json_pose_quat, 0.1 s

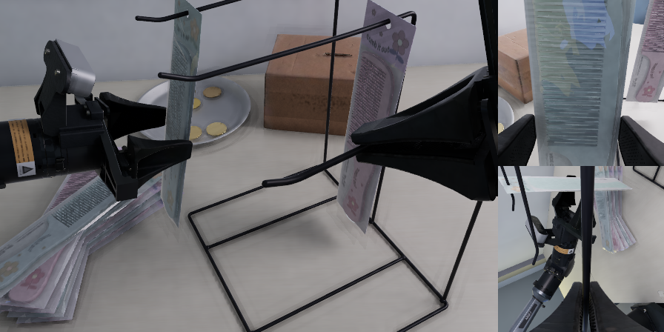R 197 -105 283, 43 78 -46, -43 -27 -86, 4. L 369 68 152, 47 -84 -27, -87 -49 0, 60. Camera 5 -34 450, 72 3 -69, 0 -100 -4
{"right": {"position": [0.197, -0.105, 0.283], "rotation": [0.516, -0.794, 0.315, -0.067], "gripper": 0.004}, "left": {"position": [0.369, 0.068, 0.152], "rotation": [0.303, 0.689, -0.403, 0.521], "gripper": 0.060}}

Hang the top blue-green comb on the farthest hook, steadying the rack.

{"right": {"rotation": [0.516, -0.794, 0.316, -0.067], "gripper": 0.000}, "left": {"position": [0.386, 0.031, 0.154], "rotation": [0.324, 0.665, -0.396, 0.544], "gripper": 0.055}}
